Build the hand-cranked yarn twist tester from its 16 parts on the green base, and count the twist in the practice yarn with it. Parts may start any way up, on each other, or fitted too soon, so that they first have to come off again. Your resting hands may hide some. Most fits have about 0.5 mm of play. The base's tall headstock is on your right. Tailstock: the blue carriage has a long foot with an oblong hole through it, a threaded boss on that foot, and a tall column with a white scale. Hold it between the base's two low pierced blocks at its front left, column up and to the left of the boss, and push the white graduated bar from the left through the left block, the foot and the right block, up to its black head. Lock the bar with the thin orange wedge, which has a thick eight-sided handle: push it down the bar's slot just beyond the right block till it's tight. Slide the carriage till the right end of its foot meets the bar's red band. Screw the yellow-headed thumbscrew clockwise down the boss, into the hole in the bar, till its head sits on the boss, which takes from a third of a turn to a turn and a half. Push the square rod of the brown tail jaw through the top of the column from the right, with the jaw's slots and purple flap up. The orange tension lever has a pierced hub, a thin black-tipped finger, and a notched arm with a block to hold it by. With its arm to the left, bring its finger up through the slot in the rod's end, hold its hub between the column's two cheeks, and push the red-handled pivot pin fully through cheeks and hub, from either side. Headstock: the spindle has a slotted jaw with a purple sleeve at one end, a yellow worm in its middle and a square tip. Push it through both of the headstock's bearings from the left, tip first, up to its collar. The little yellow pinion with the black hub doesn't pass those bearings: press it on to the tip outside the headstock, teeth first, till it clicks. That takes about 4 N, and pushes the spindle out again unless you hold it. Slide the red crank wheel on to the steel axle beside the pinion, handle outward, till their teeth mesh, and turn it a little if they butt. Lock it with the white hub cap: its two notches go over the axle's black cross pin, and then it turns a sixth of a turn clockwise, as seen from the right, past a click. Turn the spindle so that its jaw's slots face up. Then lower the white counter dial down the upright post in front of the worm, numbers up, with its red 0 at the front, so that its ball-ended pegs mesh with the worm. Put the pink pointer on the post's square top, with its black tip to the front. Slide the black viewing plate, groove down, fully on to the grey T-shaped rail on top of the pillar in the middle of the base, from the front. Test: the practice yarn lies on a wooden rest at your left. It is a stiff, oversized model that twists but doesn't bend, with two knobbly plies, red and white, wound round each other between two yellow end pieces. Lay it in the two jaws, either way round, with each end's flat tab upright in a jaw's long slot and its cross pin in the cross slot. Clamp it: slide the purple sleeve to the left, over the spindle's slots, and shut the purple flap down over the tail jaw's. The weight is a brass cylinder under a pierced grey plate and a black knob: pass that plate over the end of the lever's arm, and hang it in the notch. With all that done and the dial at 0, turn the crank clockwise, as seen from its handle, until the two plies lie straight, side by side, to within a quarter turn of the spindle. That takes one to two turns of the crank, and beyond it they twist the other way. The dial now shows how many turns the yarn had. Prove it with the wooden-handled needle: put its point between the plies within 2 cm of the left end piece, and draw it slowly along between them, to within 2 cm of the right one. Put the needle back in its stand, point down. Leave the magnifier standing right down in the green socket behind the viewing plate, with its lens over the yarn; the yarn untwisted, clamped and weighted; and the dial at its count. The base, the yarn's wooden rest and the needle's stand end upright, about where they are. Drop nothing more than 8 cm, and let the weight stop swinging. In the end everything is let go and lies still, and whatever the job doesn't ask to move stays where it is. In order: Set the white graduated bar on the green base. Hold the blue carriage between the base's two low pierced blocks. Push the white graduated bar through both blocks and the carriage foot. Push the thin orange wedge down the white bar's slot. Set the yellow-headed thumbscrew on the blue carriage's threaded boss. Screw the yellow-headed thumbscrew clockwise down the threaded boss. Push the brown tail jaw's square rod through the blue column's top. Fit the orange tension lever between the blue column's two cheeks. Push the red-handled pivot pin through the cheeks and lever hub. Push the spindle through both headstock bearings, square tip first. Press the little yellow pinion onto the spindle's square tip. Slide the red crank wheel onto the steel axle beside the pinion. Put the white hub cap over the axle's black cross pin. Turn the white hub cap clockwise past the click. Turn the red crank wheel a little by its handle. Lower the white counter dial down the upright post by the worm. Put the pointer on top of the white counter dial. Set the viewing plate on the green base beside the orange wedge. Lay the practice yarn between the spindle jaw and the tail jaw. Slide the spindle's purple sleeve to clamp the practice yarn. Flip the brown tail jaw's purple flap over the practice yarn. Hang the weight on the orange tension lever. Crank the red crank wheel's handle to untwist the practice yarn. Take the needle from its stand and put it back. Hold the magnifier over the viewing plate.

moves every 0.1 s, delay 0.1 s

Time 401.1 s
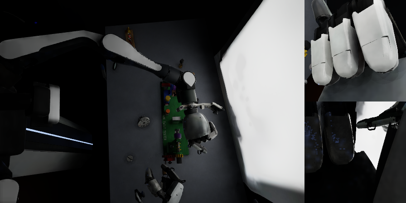C573 R499681241469516594416449481049 L550678270508594467495467406092

R439513497479478496500
R445517494479477495500
R450519491479477494500
R459518489480477492500
